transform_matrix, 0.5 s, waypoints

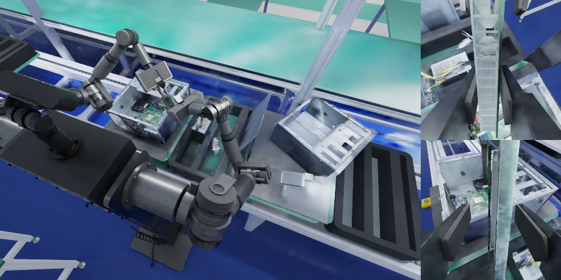R 440 -30 410, 36 76 -54, 91 -42 1, 40. L 474 33 400, -27 -55 -79, -90 44 0, 15. Camera -98 -430 1130, 49 19 -85, 37 -93 0
right matrix: 0.220 0.907 0.359 0.440 0.492 -0.421 0.762 -0.030 0.842 0.009 -0.539 0.410; gripper: 0.040
left matrix: -0.341 -0.900 -0.270 0.474 -0.711 0.435 -0.552 0.033 0.615 0.004 -0.789 0.400; gripper: 0.015

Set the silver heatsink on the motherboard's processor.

right matrix: 0.231 0.905 0.357 0.435 0.487 -0.425 0.763 -0.044 0.842 -0.002 -0.539 0.418
left matrix: -0.362 -0.888 -0.283 0.474 -0.714 0.460 -0.528 0.038 0.599 0.011 -0.800 0.402; gripper: 0.000
